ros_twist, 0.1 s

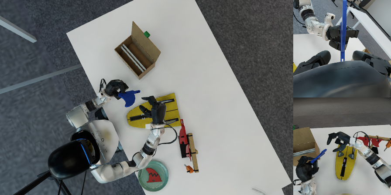R 285 85 206, -59 76 -29, 52 62 58, 40, tips -25 57 122, -25 111 123, -53 48 55. L 216 160 188, 35 -76 55, 50 65 57, 11, tips 22 73 119, 27 101 117, 58 47 55. Camera 298 64 1049, 2 4 -100, 92 -40 0

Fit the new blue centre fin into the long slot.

right_twist: {linear: {x: -0.048, y: 0.065, z: -0.022}, angular: {x: -0.05, y: -0.01, z: 0.05}}
right_gripper: {position: 0.038}
right_thumb: {thumb_x: 0.000, thumb_y: 0.000, thumb_z: 0.000}
right_index: {index_x: 0.000, index_y: 0.000, index_z: 0.000}
right_middle: {middle_x: 0.000, middle_y: 0.000, middle_z: 0.000}
left_twist: {linear: {x: 0.000, y: 0.000, z: 0.000}, angular: {x: 0.00, y: 0.00, z: 0.00}}
left_gripper: {position: 0.000}
left_thumb: {thumb_x: 0.000, thumb_y: 0.000, thumb_z: 0.000}
left_index: {index_x: 0.000, index_y: 0.000, index_z: 0.000}
left_middle: {middle_x: 0.000, middle_y: 0.000, middle_z: 0.000}
